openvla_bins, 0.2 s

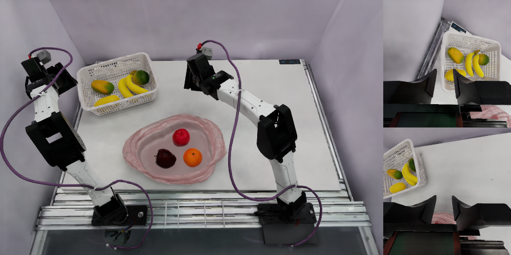R 5 -182 1003, -21 -36 91, 97 6 25, 44. L -505 -181 1020, -11 -39 92, 88 -46 -9, 44. Camera 958, -3 -51 -86

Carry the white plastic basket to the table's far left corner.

128 128 128 128 128 128 135 128 128 128 128 128 128 132
